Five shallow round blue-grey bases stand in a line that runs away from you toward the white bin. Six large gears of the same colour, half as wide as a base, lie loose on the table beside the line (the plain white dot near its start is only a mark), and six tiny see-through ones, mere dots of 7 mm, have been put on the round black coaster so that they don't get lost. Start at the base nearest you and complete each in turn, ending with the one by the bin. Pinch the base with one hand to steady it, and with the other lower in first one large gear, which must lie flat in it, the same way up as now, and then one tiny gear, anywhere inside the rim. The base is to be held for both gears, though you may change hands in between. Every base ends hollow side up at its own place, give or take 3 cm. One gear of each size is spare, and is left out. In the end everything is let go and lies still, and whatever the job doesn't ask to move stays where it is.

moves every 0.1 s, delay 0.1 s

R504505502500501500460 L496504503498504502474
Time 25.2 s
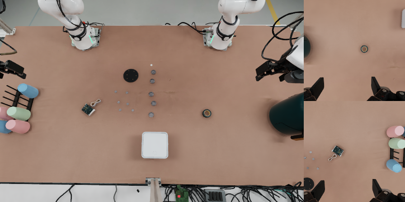C571 R358648329500600503400500504089e362600443 L609648324499600497400499503089e624598443

R508509504500502500460 L492508505497507505474
R516518507500503500460 L484514510495511508476
R524524510499504500464 L479518517493513510492
R534533516499504500479 L474523526492514511500
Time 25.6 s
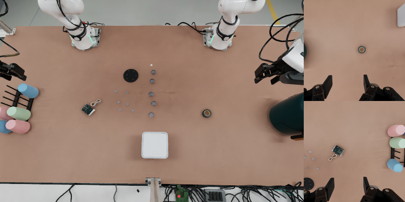C571 R359651329500600504400500504054e362600444 L606651323495600496401496511063e624598445

R540538523498505500489 L470528533491515512500
R545544529498505500500 L465533538490516513500
R548548533498506500500 L461537541490517513500
R550551535498506500500 L458540543489518513500
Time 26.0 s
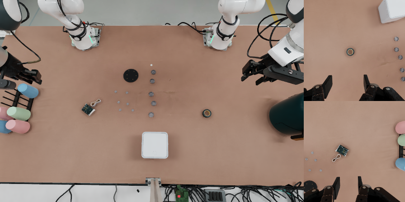C571 R370663332499600504400499507038e364599448 L597660329482598491405485527063e624596455

R550552535498506499500 L457541543489518513500
R550552535498506499500 L458540542488518514500
R549552534498507499500 L459539541488519515500
R549551533498507499500 L459538540488519515500
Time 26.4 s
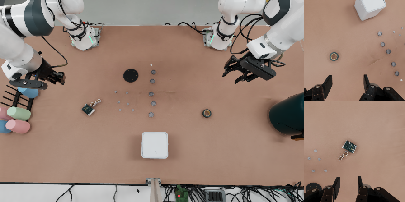C571 R386680339499600504401498511038e366598454 L583673339467594487415476546063e624596466

R549551532498507499500 L460538540488520515500
R549550531498507499500 L459537539488520516500
R548549530498507499500 L459537538488520516500
R548549529498507499500 L459536537488520516500
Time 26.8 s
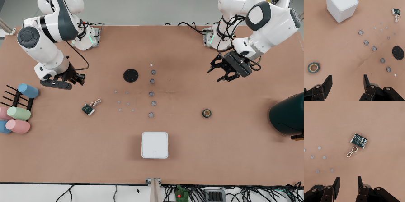C571 R401697346499600503401498516038e368597455 L570687350450586488431469566063e626596471

R548550528498507498500 L459535536488520516500
R549552526498508498500 L458535535488520516500
R550554525499508498500 L458536533488520515500
R551555523500507499500 L458539530488520515500
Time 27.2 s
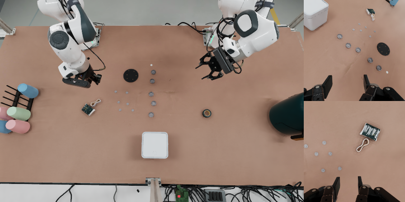C571 R415712354499600501402499521038e370598455 L557698361434575492453467582063e628596470

R551555522500507499500 L457542528488520514500
R550555520499506500500 L457543526489519514500
R549556519499506500500 L456544526490520514500
R546559515499505501500 L455543527491520514500
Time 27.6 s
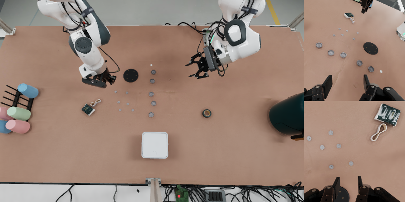C571 R431729362501600502404500527038e374600447 L545710372423564499476472593063e626596462

R544561512499505501500 L455542526491519514500
R536562503499505501500 L454541524491518514500
R530560495499505500500 L452540522491518514500
R523553487499505500500 L451541521491518514500
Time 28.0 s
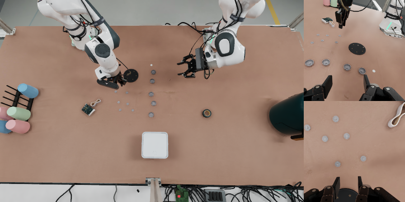C571 R443746367500600501405499531038e380605435 L533723383416553511500479598063e618598448

R516546482499505500500 L449543521491517513500
R512534483499505500500 L449545521492516513500
R510525485499504500500 L448547521492515512500
R507513489498503501500 L451546518493514511500
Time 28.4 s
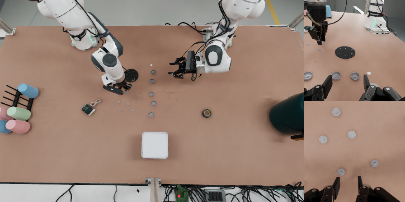C571 R447760364501600502406500535038e384612424 L521735392413543523520488597063e607604433

R506505492498502501500 L454545514493513511500
R504500494 L460539508494510509500
R503498495 L465534504495507508500
R502498496 L472525501497504506500
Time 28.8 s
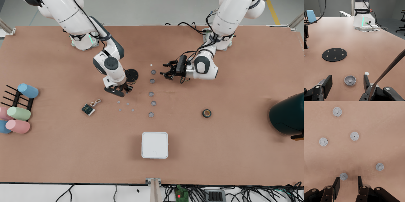C571 R448763363501600502407500536038e386615421 L510748398413537533534497594063e597615420

R501498496 L477517500498502504500
R501498496 L484508499
R501499497 L488502498
R501499497 L491498498
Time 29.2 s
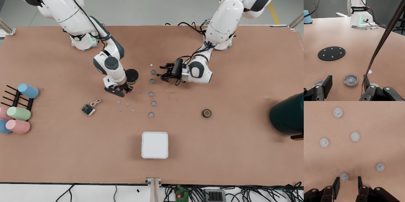C571 R448763362501600502407500536038e386615421 L505755399414535536538499593063e592621415

R500499497 L493497498
R500499497 L493497498
R500499497 L494497499
R500499498 L494498499
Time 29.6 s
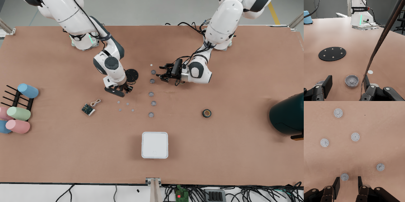C571 R448763362501600502407500537038e386615421 L505755398413535535537499593063e592622415

R501499498 L495498500
R501499498 L495498500
L496498500
L496498500
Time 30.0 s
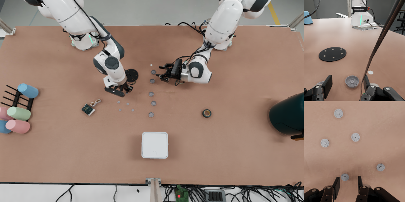C571 R448763362500600501407500537038e386615421 L504755398413535535537499593063e592622415

L496498500
L496498500
L496498500
L496499500
L497499500
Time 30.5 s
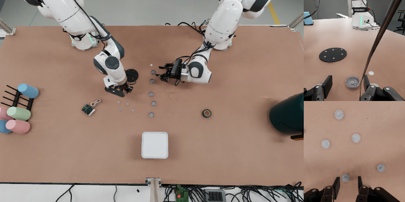C571 R448763362500600500407500537038e386615421 L504754398413535535537500593063e592622415

hold
hold
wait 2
R501505500 L498502501500501500493
R503510500 L496504503500503500493
